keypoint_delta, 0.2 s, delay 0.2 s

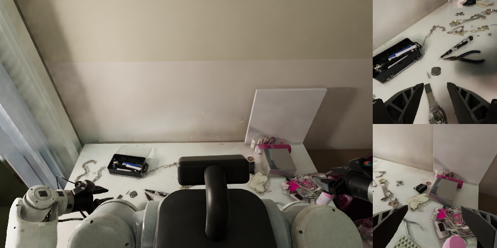R 445 631 446, -31 58 75, 92 -1 38, 80. L -308 769 463, 53 66 53, 61 13 -78, 35. Camera 876, -1 67 75, 100 1 0

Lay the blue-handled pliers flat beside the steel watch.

L512503518499513472520512475
